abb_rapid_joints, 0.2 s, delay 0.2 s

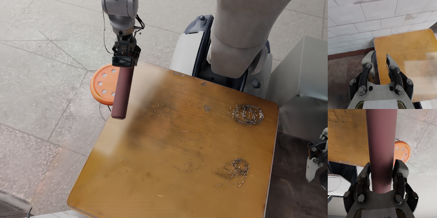R joints -12 9 -16 -131 -12 23 56, 278 -355 124, 24 4 -97, 22 -98 1, 60. L joints 59 -53 -70 -112 51 21 -71, 561 239 360, 81 -13 -58, -16 -99 -1, 25. Camera 698 -52 816, -37 -13 -92, -34 94 0
T_ROB_R: MoveAbsJ [-12.1,8.6,-15.9,-130.5,-11.7,23.1,56.2], vmax, fine, tool0;
T_ROB_R: g_MoveTo 60.5;
T_ROB_L: MoveAbsJ [59.2,-53.5,-70.0,-111.7,50.7,20.6,-70.6], vmax, fine, tool0;
T_ROB_L: g_MoveTo 24.5;

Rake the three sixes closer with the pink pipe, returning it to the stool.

T_ROB_R: MoveAbsJ [-21.6,22.8,-12.6,-123.5,-10.1,10.0,42.8], vmax, fine, tool0;
T_ROB_R: g_MoveTo 19.4;
T_ROB_L: MoveAbsJ [59.1,-53.2,-69.8,-111.7,50.4,20.9,-70.5], vmax, fine, tool0;
T_ROB_L: g_MoveTo 23.4;
